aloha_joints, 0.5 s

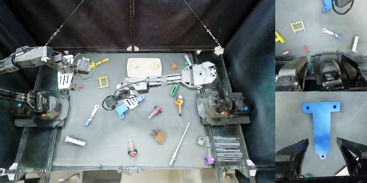R joints -4 32 -13 2 70 -34, 27 25 69, -2 2 -100, 87 50 -1, 61. L joints 13 -32 24 -2 86 11, 48 252 272, 1 -22 -98, -100 -2 -1, 61. Camera -319 -5 974, 41 -2 -91, -2 -100 2
[0.220, -0.563, 0.417, -0.029, 1.499, 0.189, 1.00, -0.075, 0.551, -0.235, 0.034, 1.217, -0.591, 1.00]

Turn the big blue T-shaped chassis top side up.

[0.220, -0.563, 0.417, -0.029, 1.499, 0.189, 1.00, -0.067, 0.571, -0.271, 0.036, 1.225, -0.601, 1.00]
